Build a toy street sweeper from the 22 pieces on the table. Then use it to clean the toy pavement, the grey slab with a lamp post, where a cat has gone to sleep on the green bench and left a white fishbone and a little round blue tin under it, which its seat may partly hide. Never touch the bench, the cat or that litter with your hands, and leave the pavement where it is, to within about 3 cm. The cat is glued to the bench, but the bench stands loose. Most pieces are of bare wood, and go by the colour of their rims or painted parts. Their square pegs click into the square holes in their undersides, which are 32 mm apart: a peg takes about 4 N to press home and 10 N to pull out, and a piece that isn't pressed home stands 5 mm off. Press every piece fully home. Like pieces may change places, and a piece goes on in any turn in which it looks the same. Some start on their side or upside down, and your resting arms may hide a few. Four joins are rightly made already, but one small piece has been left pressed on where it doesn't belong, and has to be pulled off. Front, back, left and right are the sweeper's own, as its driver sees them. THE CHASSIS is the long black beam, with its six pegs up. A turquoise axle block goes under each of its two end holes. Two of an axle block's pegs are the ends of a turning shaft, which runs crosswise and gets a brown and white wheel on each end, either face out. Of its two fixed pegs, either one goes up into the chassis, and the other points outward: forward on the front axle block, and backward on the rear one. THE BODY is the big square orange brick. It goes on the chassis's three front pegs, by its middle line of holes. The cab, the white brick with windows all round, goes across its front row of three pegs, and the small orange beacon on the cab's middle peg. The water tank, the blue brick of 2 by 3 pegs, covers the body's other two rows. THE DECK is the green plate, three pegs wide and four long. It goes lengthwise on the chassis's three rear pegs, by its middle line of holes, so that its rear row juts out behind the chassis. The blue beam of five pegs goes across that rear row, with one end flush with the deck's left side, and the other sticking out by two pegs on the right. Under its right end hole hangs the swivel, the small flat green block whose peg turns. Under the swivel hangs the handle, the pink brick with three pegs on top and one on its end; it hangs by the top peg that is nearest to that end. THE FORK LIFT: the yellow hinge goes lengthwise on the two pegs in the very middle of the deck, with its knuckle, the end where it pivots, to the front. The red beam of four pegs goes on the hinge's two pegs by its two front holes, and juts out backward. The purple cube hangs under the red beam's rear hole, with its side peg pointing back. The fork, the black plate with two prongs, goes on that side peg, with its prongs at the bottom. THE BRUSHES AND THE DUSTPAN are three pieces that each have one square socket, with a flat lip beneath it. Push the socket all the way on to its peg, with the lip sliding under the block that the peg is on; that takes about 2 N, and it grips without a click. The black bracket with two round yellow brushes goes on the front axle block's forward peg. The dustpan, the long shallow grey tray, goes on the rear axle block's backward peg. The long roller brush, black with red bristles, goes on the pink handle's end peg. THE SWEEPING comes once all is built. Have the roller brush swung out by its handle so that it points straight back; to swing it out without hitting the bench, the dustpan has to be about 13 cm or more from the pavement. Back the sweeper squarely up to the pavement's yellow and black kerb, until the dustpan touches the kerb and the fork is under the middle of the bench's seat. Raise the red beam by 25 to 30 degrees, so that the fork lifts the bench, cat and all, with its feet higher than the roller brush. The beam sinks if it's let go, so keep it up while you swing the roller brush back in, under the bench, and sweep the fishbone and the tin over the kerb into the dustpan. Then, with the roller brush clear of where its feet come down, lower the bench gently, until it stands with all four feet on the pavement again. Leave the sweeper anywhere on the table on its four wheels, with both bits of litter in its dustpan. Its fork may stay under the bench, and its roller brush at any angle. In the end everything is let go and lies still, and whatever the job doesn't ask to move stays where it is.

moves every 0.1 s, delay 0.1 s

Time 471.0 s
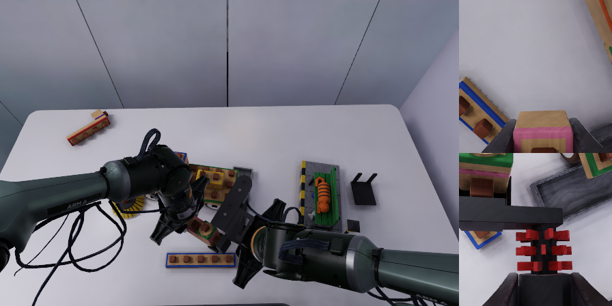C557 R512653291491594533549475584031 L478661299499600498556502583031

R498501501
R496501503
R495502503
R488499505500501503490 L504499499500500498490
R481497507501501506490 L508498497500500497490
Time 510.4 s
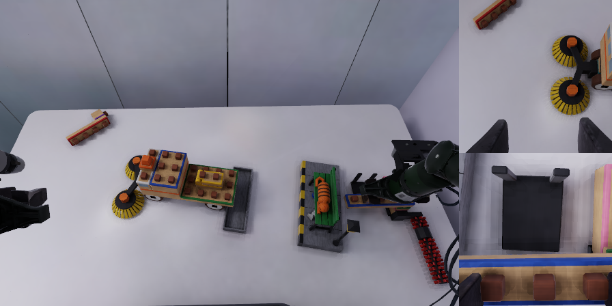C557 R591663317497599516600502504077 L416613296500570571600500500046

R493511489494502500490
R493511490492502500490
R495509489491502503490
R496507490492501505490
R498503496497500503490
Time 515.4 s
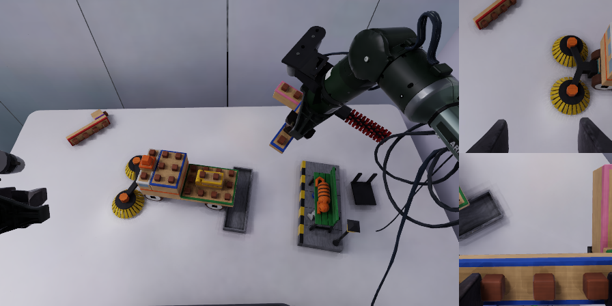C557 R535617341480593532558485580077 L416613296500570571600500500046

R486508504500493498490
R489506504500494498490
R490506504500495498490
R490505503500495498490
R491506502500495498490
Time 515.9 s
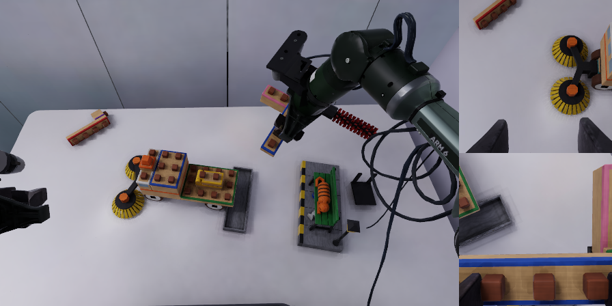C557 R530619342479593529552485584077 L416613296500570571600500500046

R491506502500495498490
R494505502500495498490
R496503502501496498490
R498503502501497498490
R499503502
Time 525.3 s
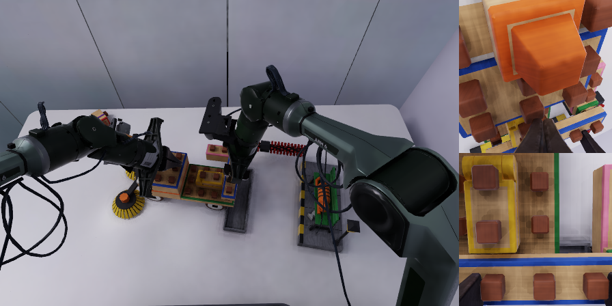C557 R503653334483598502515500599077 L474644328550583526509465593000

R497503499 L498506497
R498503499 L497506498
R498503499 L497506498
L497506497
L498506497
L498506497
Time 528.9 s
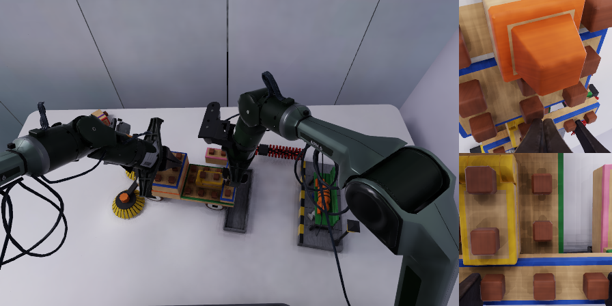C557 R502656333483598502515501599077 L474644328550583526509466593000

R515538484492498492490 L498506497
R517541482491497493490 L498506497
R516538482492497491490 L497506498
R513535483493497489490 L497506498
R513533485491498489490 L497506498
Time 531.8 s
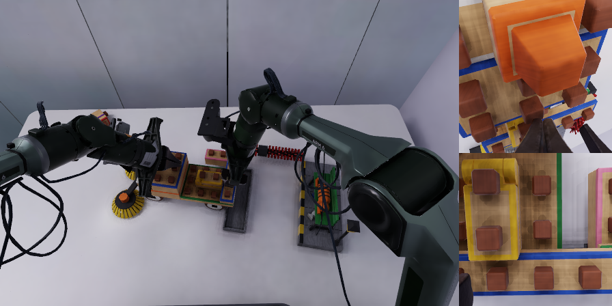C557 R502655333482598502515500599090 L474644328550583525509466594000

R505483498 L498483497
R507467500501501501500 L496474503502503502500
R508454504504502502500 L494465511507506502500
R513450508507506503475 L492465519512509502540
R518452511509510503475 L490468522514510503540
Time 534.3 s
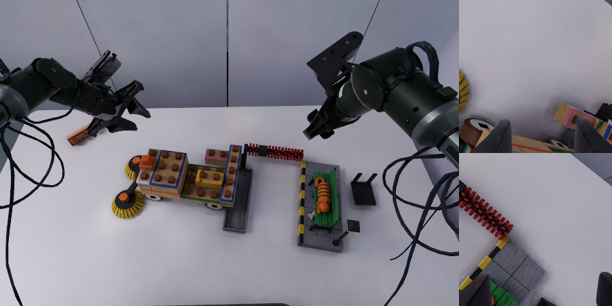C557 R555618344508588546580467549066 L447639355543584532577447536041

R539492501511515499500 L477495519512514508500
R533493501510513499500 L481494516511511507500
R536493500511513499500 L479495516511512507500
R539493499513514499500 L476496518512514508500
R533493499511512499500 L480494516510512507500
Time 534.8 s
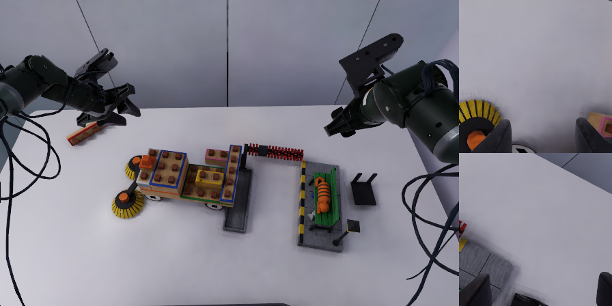C557 R569617344519582554587461529066 L439642361541585533586452516041

R535494498512512499500 L478495516511512507500
R538496496513513499500 L475496517511513508500
R533497496512511500500 L479495514510512507500
R534501493513511501500 L478497514510513507500
R535504491514511501500 L475498514511513508500
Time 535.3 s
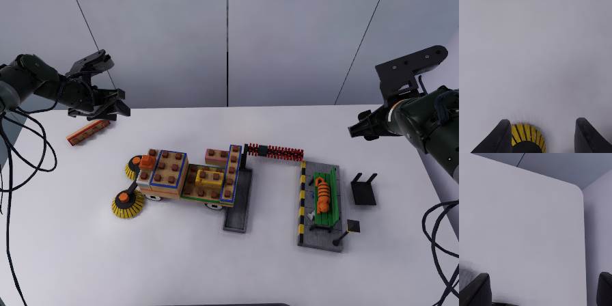C557 R584617343530574561590458507066 L430646366540585534591459496041

R532505491513510501500 L477497513510512508500
R527512489511507503500 L476498513510512508500
R523519487510505505500 L475499514510513508500
R519521487509504506500 L476499513510513507500
R510526486506503508500 L477499511509512507500
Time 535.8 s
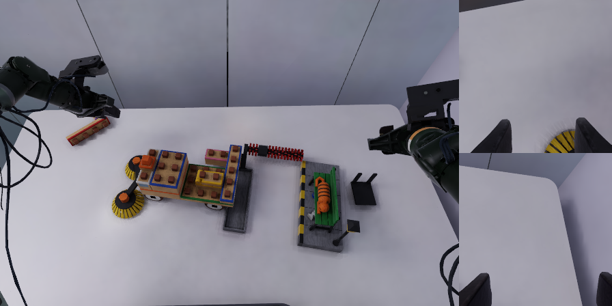C557 R596624338535566566592463489066 L421650371539585536592469476041

R503530487503501509500 L476499510509512507500
R500535486501499510500 L476499511509512508500
R500524490501499507500 L481496509508509506500
R496527491498498508500 L481497508508509506500
R493532490496498509500 L479499508508510506500
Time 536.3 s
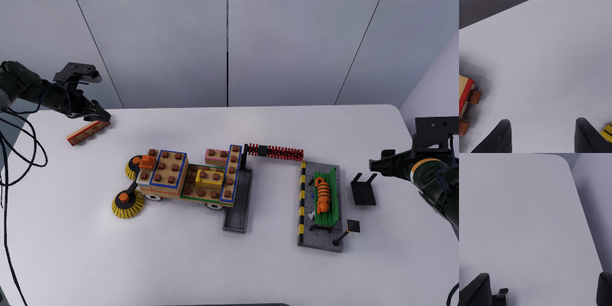C557 R597636332528568568596475486066 L412655373538585536589478460041

R491540487493497511500 L476501510509512507500
R493531490495498509500 L482498508507509505500
R492530492493498509500 L480499508507509506500
R491533492492497510500 L478501508508510506500
R490537491490497511500 L477503508508511507500
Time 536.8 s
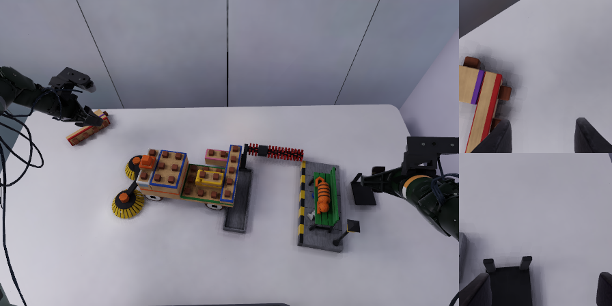C557 R594650328518576563598485489066 L405660375537586536583487446041

R492528492492497509500 L482500506507509506500
R493524494492497507500 L483499506506507505500
R494522496493497505500 L484498506506507505500
R495521497494498504500 L484498506505506504500
R497516500495498503500 L486498505505506504500
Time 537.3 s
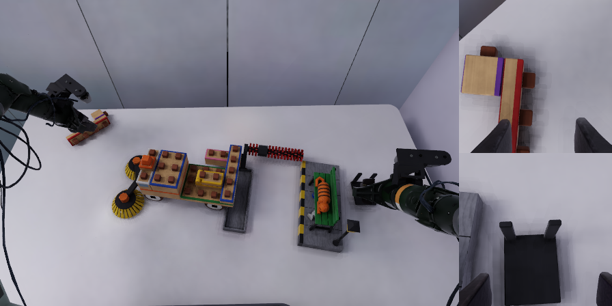C557 R590661325507584554600495494066 L399666377537586536576494436041

R499512501496499502500 L489496505505505503500
R500510501497499502500 L489494505504504503500
R500508501 L490493505504503503500
R500508502498499501500 L491492505504502503500
R500508502498499501500 L491492505504502503500
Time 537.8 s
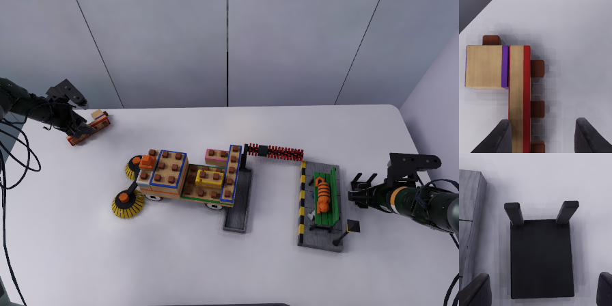C557 R588667324503587549600499496066 L396670377537586535572497431041

R500507502498499502500 L491492505504502503500
R501504502 L492491506504501502500
R502501502 L493489506504500502500
R502500502 L494487506504500502500
R502499502 L495486506504500502500
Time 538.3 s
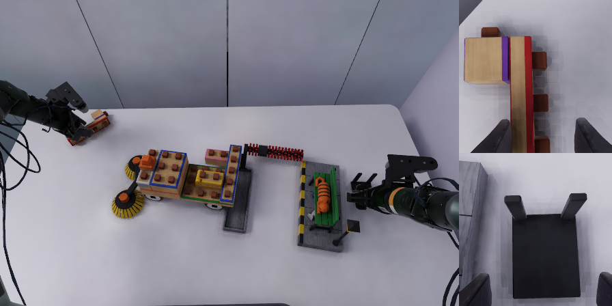C557 R588669323501588547600501496066 L395671377537586535570499429041

R502499503 L495486506504499502500
R502499503 L495486506504499501500
R502499502 L496487506503499501500
L497488505
L498490504
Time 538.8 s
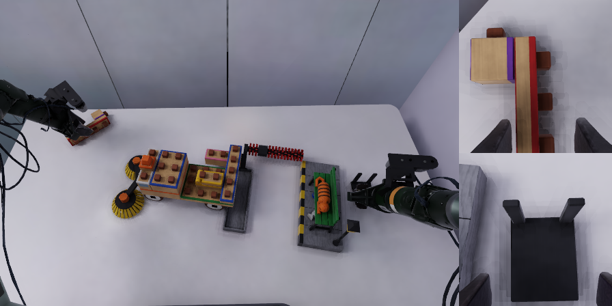C557 R588669324501588548600500497066 L394670377536586536570500429041

L499495501
hold
hold
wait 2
R500508505 L504509502
R500514509 L506514505
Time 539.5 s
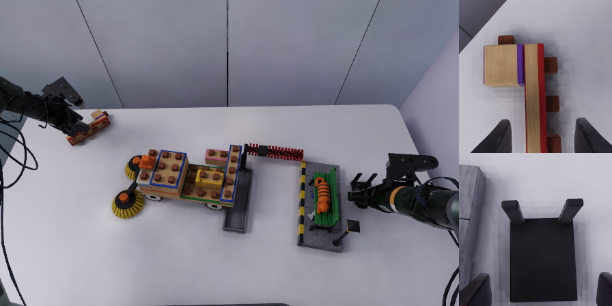C557 R588669324501588547600500497066 L393668378536586538570502429041

R499513509501499500500 L506516506
R499511509 L507518506
R498509508 L509518506
R498509508 L510516507
R498508508 L510515507
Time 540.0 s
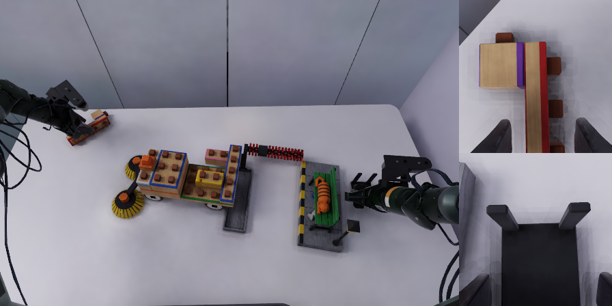C557 R589675326501588547600501497066 L394672379536586537571501429041

R498505506 L508512506
R498505506 L508512505
R498505506 L508513505
R498506507 L508513505
R498504505 L508511504
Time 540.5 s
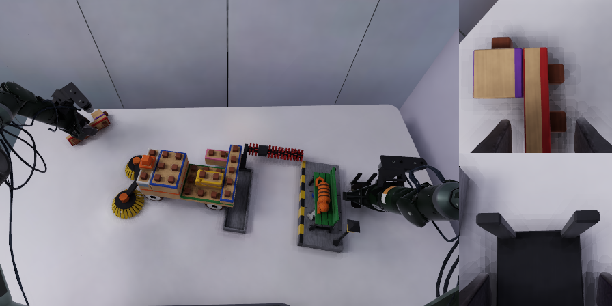C557 R589678328501588547600501497066 L395675381535586537570502429041

R497501504 L507508504
R497500502 L506506503
R497499502 L505506503
R497499502 L506506502
R497499502 L506506502
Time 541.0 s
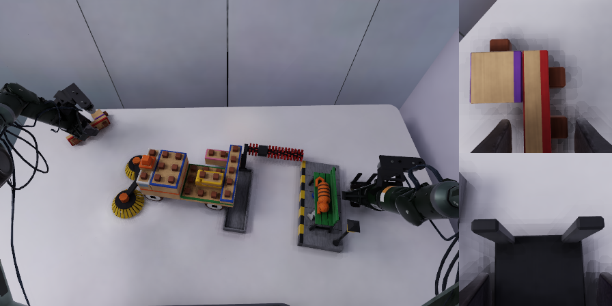C557 R589679329501588547600501497066 L396676381535586537570502429041

R498499501 L505505502
R499499501501500500460 L503503501500500500460
R500500500500500500460 L501501501501500500460
R499500500500500500460 L500500501501500500474
R499500499500500500460 L501500500500500499475
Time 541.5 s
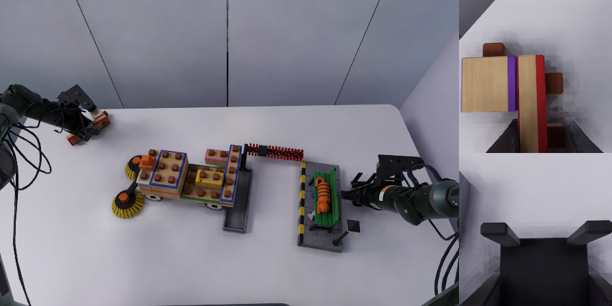C557 R589679330501588548600501497051 L397677382535586537570502429027

R500500499500500500460 L501500499500501499475
R500500499500500500460
hold
hold
hold
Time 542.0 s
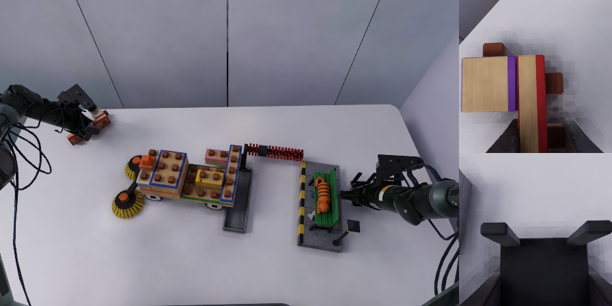C557 R588679330501588548600501497051 L397677382535586538570502429027

hold
R500496499
R500492499
R500490499
R501490498
R502490498
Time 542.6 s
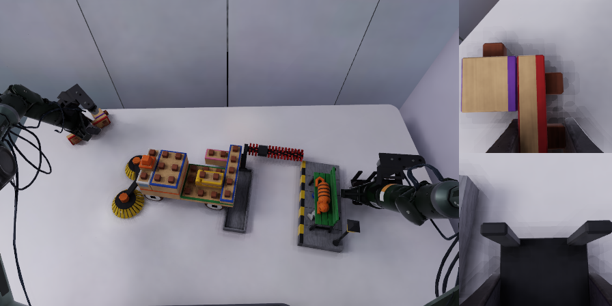C557 R588677330500587549600502498051 L397677382536585538570502429027

R502490499
R503490500
R504490500
R506487502500502498490
R509483503501503497490
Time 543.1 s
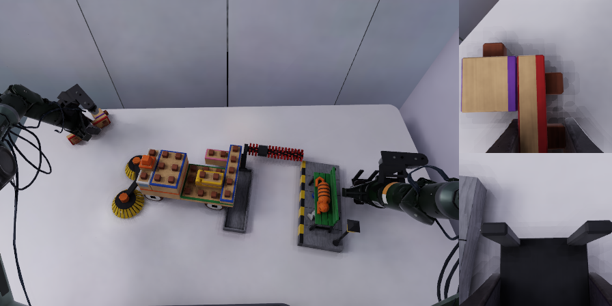C557 R587674329499588548600502498051 L397677382536585538570502429027

R515473505505506497490
R520463506509509497490
R520462506510510497490
R517460506511512499490
R514457506513513501490
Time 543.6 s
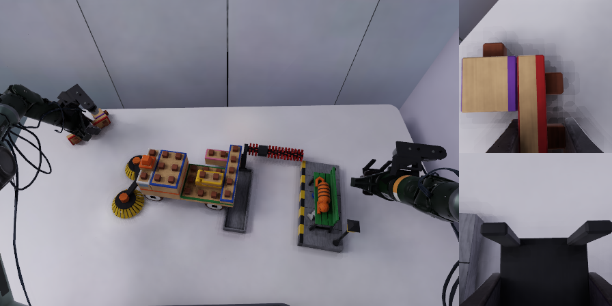C557 R591662331503583556599503490051 L397677382536585538570502428027

R511463505511511502490
R503461505513511505490 L500489499
R496457506515512508490 L501478499
R486454507516510512490 L511467499501502500490
R477455508517508516490 L519457501503503501490
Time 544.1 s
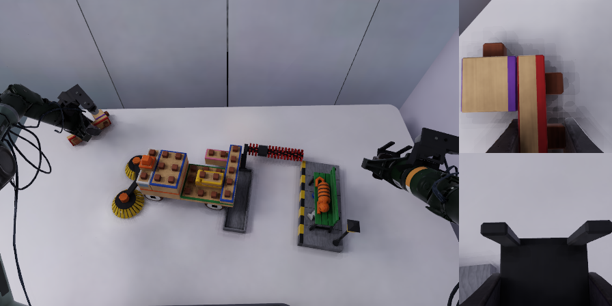C557 R592645335508572569597512477051 L398676381537586536570500428027

R469459507516506519490 L534452499505507501490
R464462506515503519490 L549453495505510501490
R465468505512502519490 L552461491504511500490
R468473503510500518490 L548467490504511500490
R470476502508499516490 L543471490504509500490
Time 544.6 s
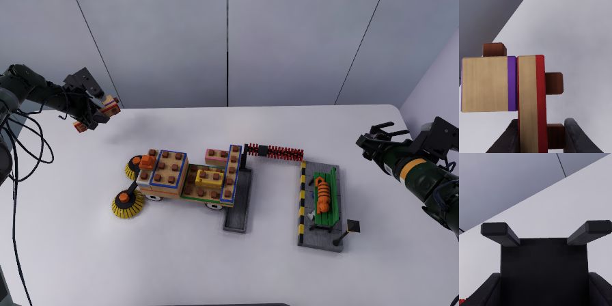C557 R578630338496557582589539477051 L412660380541584536562503422027

R470478501507499516490 L540472488504509499490
R470479500507498516490 L540472487504509499490
R470479500507498516490 L540471487505509499490
R470480499506497516490 L540472485505509499490
R469480498505496516490 L541472484505509499490
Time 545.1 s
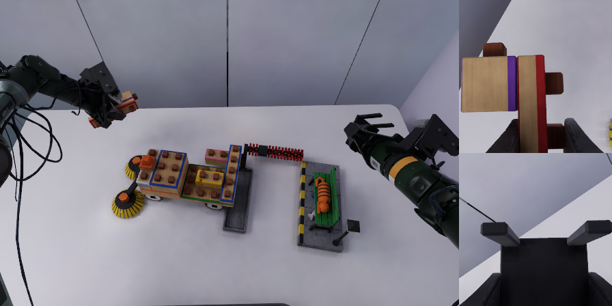C557 R565622338482547587579559484051 L427651376546582533552505415027

R469481497505496516490 L540473484505509499490
R468481496505495516490 L539474482505509499490
R469481495504495516490 L539475480505508499490
R469481495504495516490 L538476478505508499490
R469482494503494516490 L537476478505508499490
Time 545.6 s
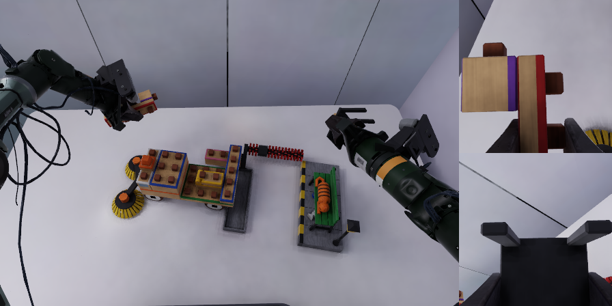C557 R552615337467537587566575493051 L443643368552580529541507409027

R469483493503494516490 L536477478505509498490
R469483492503493516490 L535477477505508498490
R469484490502493516490 L535478474505508498490
R469484490502492516490 L535479472506509499490
R469485489501492516490 L534480472506509498490
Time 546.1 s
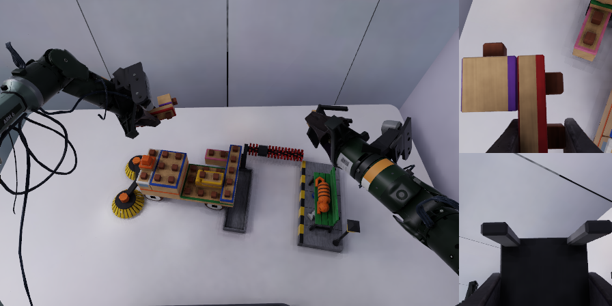C557 R538609334453526584549587501051 L457636358557578525529509405027

R469486488501492515490 L532481471506509498490
R469488487501491515490 L531482470505508498490
R469489487501491515490 L530482469505508498490
R468494486500490513490 L529483467505508498490
R466500485500488512490 L527485466505509498490
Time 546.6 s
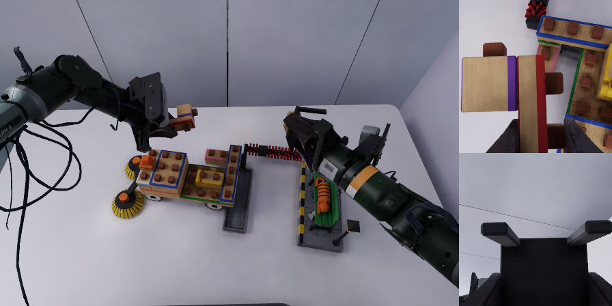C557 R525604328438514578530595507051 L470630345562576519516512402027

R466504484500488510490 L526486465505509498490
R468514483501487506490 L525488464505509498490
R471522483502488501490 L524489463505508498490
R475527485503489498490 L521490464504508498490
R482520489503492498490 L515492475504505498490
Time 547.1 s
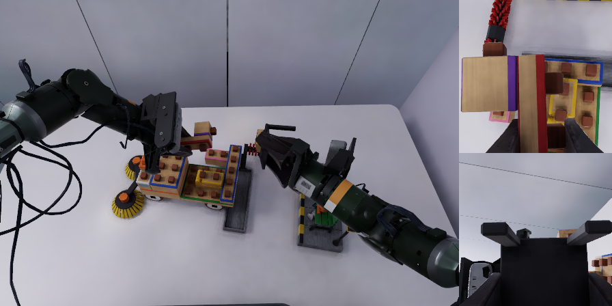C557 R512609321425508566519598510051 L480627330566574513503514401027

R487512494502495499490 L512494479504504498490
R489507498502497499490 L510495481504504498490
R491507499 L509495482503504499490
R492506500501499498490 L508495484503503499490
R494505500 L507496486503502499490
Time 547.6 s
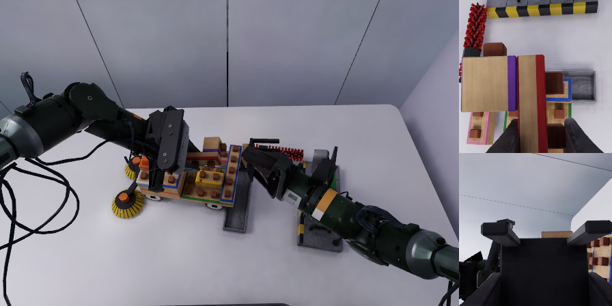C557 R506615318421508561520597513051 L485626321567573509495516401027

R494504500 L506496489503502499490
R495504501501499499490 L505496491503502499490
R495504501 L505496491503502499490
R495503501 L505496491503501499490
R495502500 L505496491503501499490
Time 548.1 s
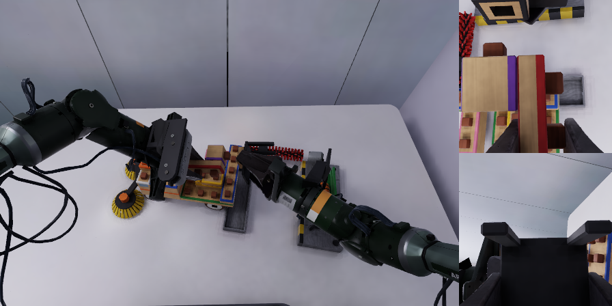C557 R504617318420509560522597514051 L486626317568573507492516402027

R497501501 L504496495
R498500501 L503496498
L502496499
L502496499
L502496499
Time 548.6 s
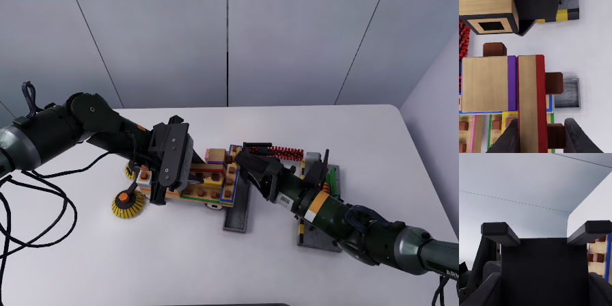C557 R504617318420509560522597514051 L487626315568573507491517402027

L501497500
hold
hold
hold
hold
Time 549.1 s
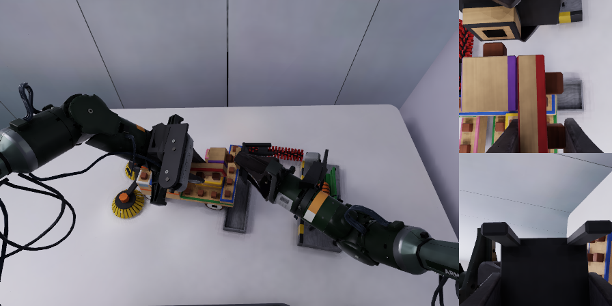C557 R504617318420509560522597514051 L487625315568572508492519402027

R497500500501500500490
R494501500502501500490
R495501501
R497500501
R498500501
R497499501
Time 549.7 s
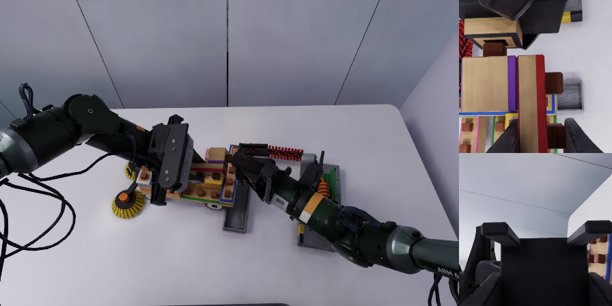C557 R502618318421508560522596516051 L487625315568572508492519402027

R497499501
R497499501
R497500501
R497501501
R497500501
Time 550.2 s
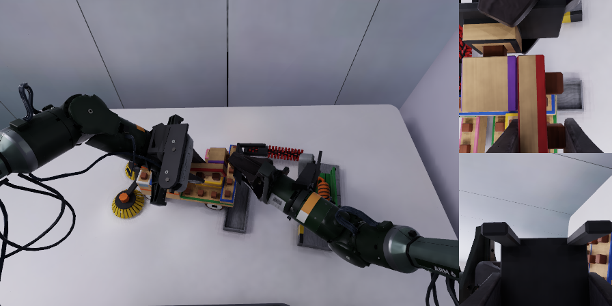C557 R501618318421508561522596516051 L487625315568572508492519402027

R498500500
hold
hold
hold
R494502499501499500490 L503498498499501499490
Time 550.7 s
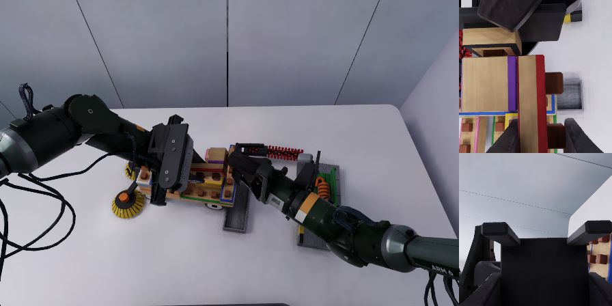C557 R500618318421508561522596516052 L487625315568572508492519402027

R488503498501497499490 L506496495499502498490
R488504496501497500490 L508494494499503497490
R489505494501496500490 L511492492499503496490
R491504494501497499490 L510492492499503497490
R492503494500499497490 L510493492499503497490
